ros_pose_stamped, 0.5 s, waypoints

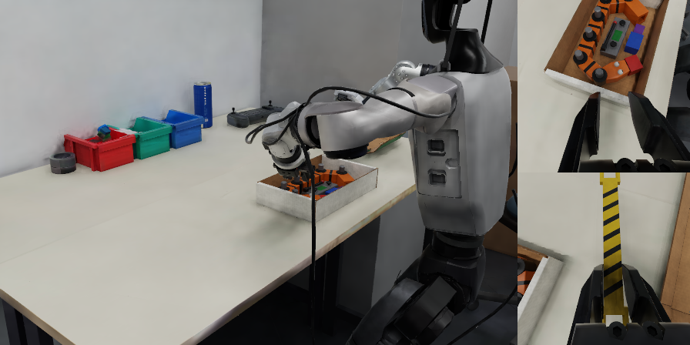R 355 -216 76, 62 23 -75, 33 -94 -1, 19. L 241 138 95, 21 -67 -71, -95 -30 0, 29. Camera -319 966 478, 58 -73 -35, -78 -62 0
right_pose: {position: {x: 0.3545, y: -0.2160, z: 0.0761}, orientation: {x: -0.922, y: -0.155, z: -0.349, w: 0.065}}
right_gripper: {position: 0.0193}
left_pose: {position: {x: 0.2407, y: 0.1375, z: 0.0951}, orientation: {x: 0.744, y: -0.548, z: 0.307, w: 0.227}}
left_gripper: {position: 0.0294}

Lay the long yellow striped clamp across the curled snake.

right_pose: {position: {x: 0.3120, y: -0.1259, z: 0.0866}, orientation: {x: -0.819, y: -0.436, z: -0.325, w: 0.182}}
right_gripper: {position: 0.0000}
left_pose: {position: {x: 0.2400, y: 0.1373, z: 0.0943}, orientation: {x: 0.746, y: -0.546, z: 0.305, w: 0.228}}
left_gripper: {position: 0.0283}
